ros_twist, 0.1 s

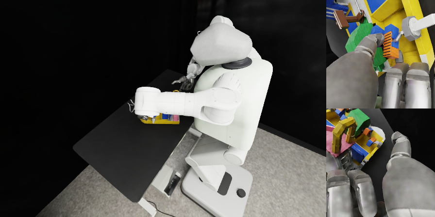R 387 -172 165, 41 89 -18, 36 2 93, 93, tips -62 -46 199, -62 -158 197, -24 -79 96, -4 -83 91, 16 -88 80. L 443 89 71, -37 -53 -76, 67 42 -61, 34, tips -45 73 198, -45 116 198, -25 76 100, -5 79 94, 14 83 85. Camera -22 656 935, 36 -57 -74, -84 -54 0

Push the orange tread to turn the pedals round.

right_twist: {linear: {x: 0.000, y: 0.000, z: 0.000}, angular: {x: 0.00, y: 0.00, z: 0.00}}
right_gripper: {position: 0.095}
right_thumb: {thumb_x: 0.000, thumb_y: 0.000, thumb_z: 0.000}
right_index: {index_x: 0.000, index_y: 0.000, index_z: 0.000}
right_middle: {middle_x: 0.000, middle_y: 0.000, middle_z: 0.000}
right_ring: {ring_x: 0.000, ring_y: 0.000, ring_z: 0.000}
right_little: {little_x: 0.000, little_y: 0.000, little_z: 0.000}
left_twist: {linear: {x: -0.010, y: 0.007, z: -0.006}, angular: {x: 0.00, y: 0.00, z: 0.00}}
left_gripper: {position: 0.032}
left_thumb: {thumb_x: 0.000, thumb_y: 0.000, thumb_z: 0.000}
left_index: {index_x: 0.000, index_y: 0.000, index_z: 0.000}
left_middle: {middle_x: 0.000, middle_y: 0.000, middle_z: 0.000}
left_ring: {ring_x: 0.000, ring_y: 0.000, ring_z: 0.000}
left_little: {little_x: 0.000, little_y: 0.000, little_z: 0.000}
